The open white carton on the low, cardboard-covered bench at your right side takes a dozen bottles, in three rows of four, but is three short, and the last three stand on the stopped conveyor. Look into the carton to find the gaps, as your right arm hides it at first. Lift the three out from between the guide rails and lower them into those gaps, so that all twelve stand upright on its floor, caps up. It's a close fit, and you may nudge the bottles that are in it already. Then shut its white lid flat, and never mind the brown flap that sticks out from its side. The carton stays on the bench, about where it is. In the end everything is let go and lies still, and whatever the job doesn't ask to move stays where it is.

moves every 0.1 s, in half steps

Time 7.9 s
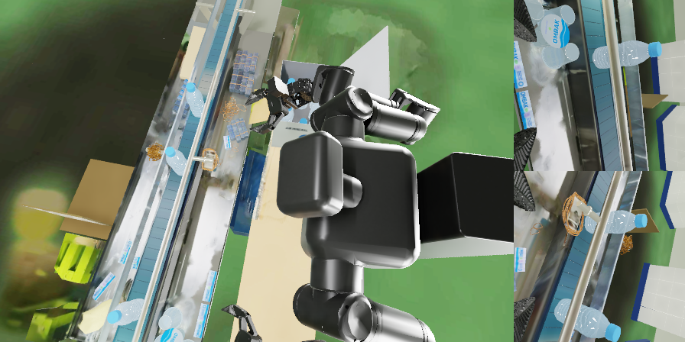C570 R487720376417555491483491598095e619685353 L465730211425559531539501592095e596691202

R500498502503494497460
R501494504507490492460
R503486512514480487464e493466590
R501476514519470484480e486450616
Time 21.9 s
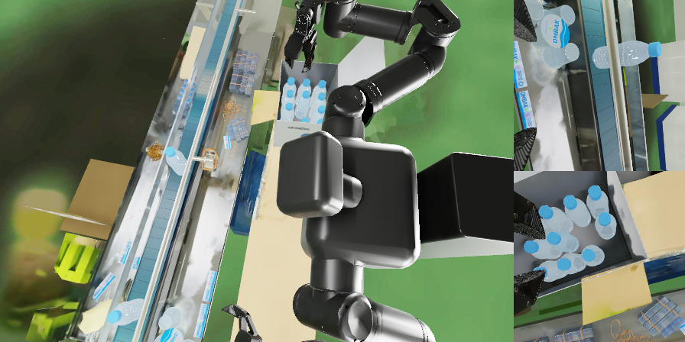C570 R537713427501600498408502539039e612640388 L465730211425559531539501592095e596691202

R393432441502450502500e451472549
R383448431502452502500e437470559
R386476418502458500500
R385494414502464500500
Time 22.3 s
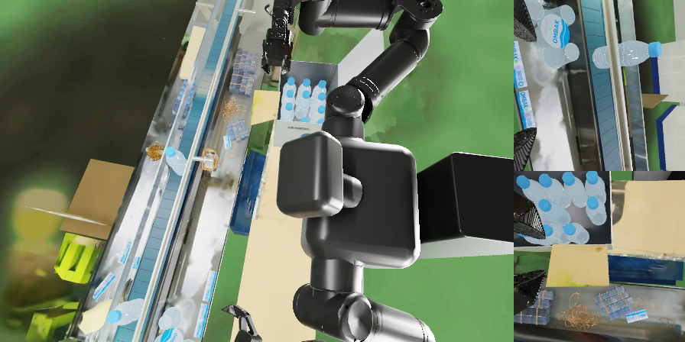C570 R514704413500600500400500509039e599637400 L465730211425559531539501592095e596691202

R384502408500466500500
R384504406500466500500
R384506406500466500500e368512559
R383506405500466500500e355522548
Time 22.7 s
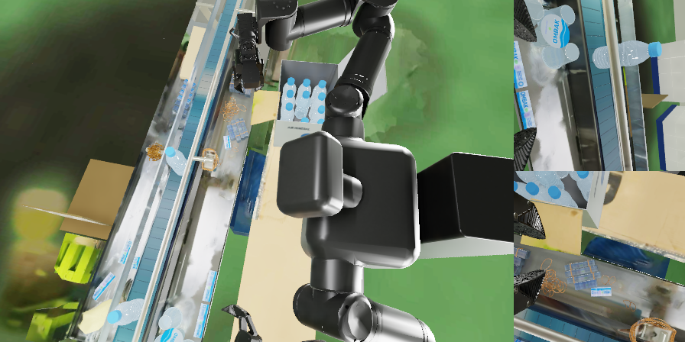C570 R491705395500600501401500487039e575640412 L465730211425559531539501592095e596691202

R386508406500468498500
R383508405498468500500
R381506403498468500500
R383506403498468500500
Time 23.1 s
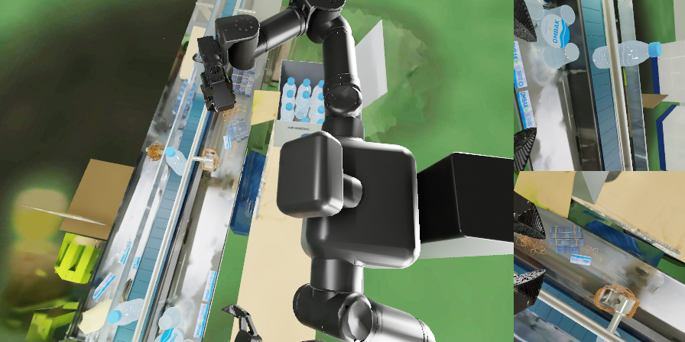C570 R467706377501600501406501466039e544648414 L465730211425559531539501592095e596691202

R382504401498468500500
R385504404498470500500
R383504403498470500500e366496441
R383504405498470500500e375478431
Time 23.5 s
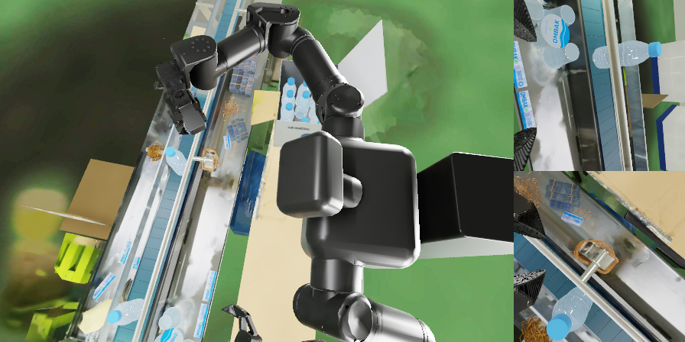C570 R444708358501600500416501446039e516652405 L465730211425559531539501592095e596691202

R392496419500472502500
R404498427500476502500
R433502445500484500500
R455502461500490500500e458470458
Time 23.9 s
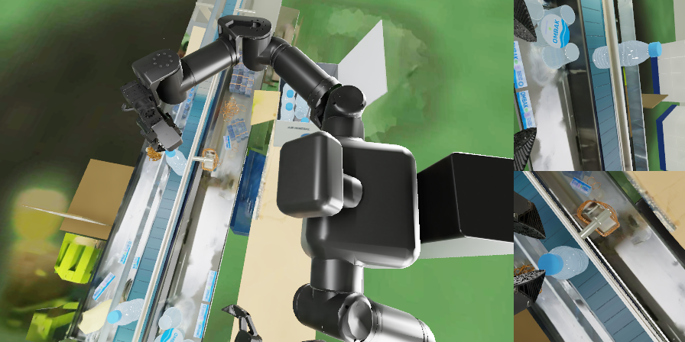C570 R428709344501600499425500434039e499650393 L465730211425559531539501592095e596691202

R478500482e482468481
R490492500
R497496503
hold
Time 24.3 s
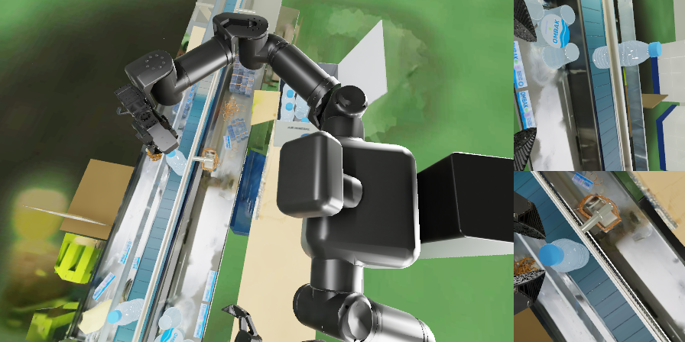C570 R426708343500600500426500433039e497647390 L465730211425559531539501592095e596691202

hold
R498512500500500500515
R500524500500500500515
R502544500500500500511
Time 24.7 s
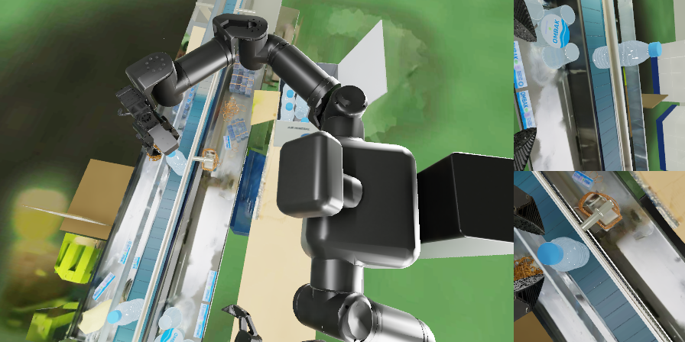C570 R425711343500600500426500433051e497647390 L465730211425559531539501592095e596691202

R502556500e500500500
R505550503e500496500
R502534508
R498516502
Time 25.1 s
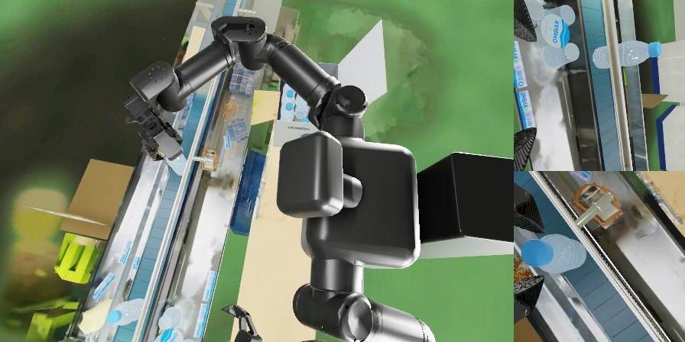C570 R425719343500600500426500433053e497648390 L465730211425559531539501592095e596691202

R500508502
hold
hold
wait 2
R500502500500500500460
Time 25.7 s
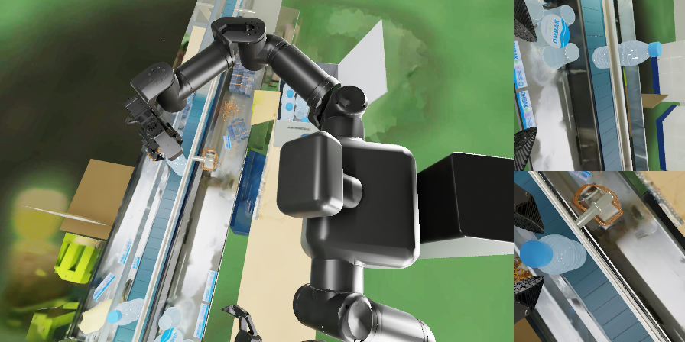C570 R425720344500600500426500433048e497648390 L465730211425559531539501592095e596691202

R500500500500500500460
R500500500500500500460
R500500500500500500469
R500500500500500500469
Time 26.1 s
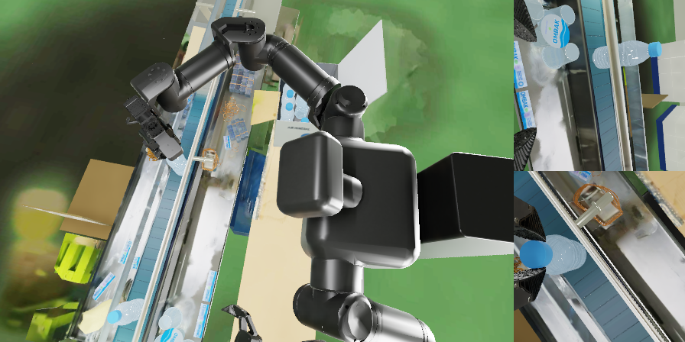C570 R425720344500600500426500433032e497648390 L465730211425559531539501592095e596691202

R500500500500500500469
R500482500
R500464500
R498422498 Le505474474
R495390497 Le507466466
